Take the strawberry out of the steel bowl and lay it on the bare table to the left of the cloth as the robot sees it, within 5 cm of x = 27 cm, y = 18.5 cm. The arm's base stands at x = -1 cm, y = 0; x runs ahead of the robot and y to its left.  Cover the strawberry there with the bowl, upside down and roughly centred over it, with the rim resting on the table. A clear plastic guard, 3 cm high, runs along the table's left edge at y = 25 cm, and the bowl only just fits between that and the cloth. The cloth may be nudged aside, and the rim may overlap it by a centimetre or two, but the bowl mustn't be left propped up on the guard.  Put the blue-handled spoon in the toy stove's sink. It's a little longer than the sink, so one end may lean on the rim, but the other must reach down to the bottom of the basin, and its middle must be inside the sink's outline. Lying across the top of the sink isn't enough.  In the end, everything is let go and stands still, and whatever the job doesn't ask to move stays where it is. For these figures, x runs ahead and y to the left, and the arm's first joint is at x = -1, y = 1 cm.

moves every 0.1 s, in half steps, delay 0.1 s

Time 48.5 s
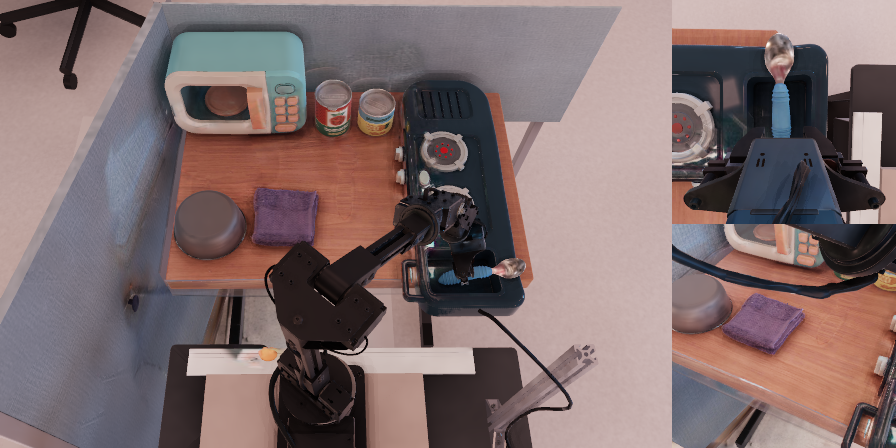C561 R552699347532595502497499600033

R495494506
R496494507
R496492507
R497494505
R498498504
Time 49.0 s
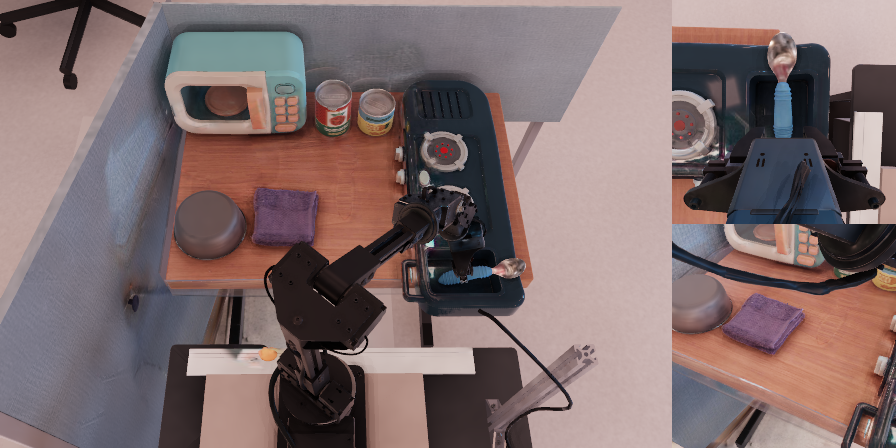C561 R551699347532595502496500600033

hold
hold
hold
hold
hold
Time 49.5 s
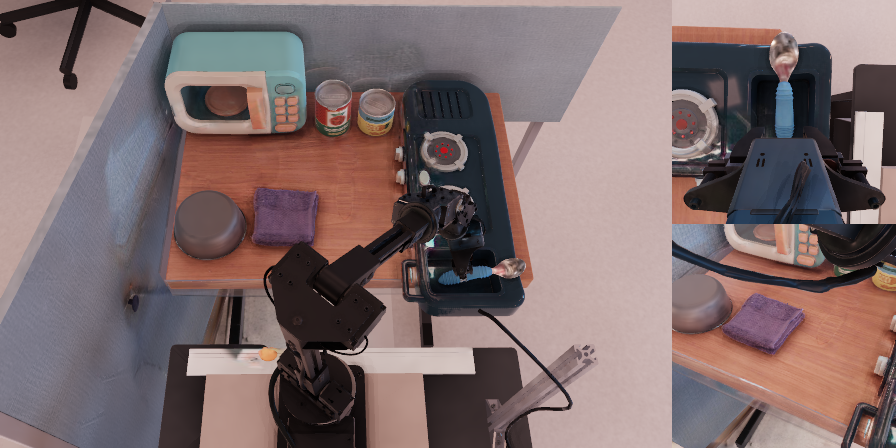C561 R551699348532595502495499600033

hold
hold
hold
hold
hold
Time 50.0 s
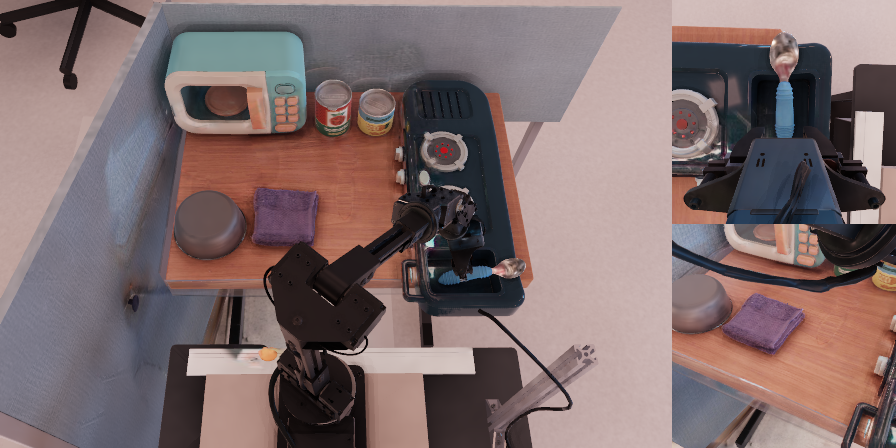C561 R551699348532595502495499600033

hold
hold
hold
hold
hold
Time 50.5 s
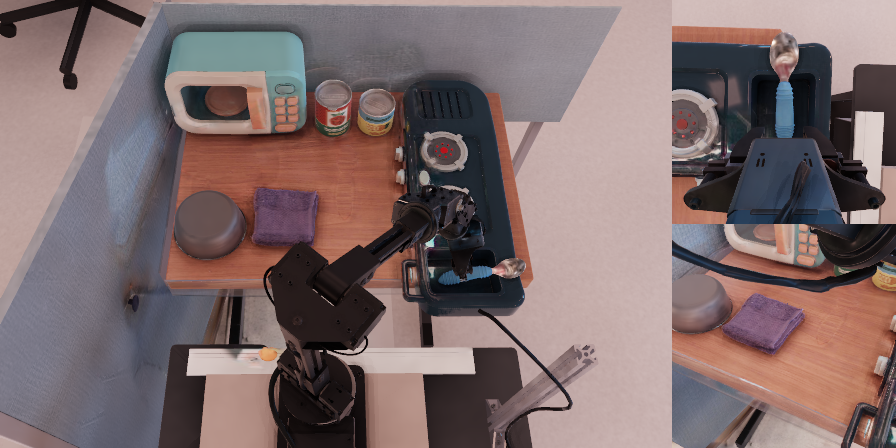C561 R551699348532595502495499600033

done
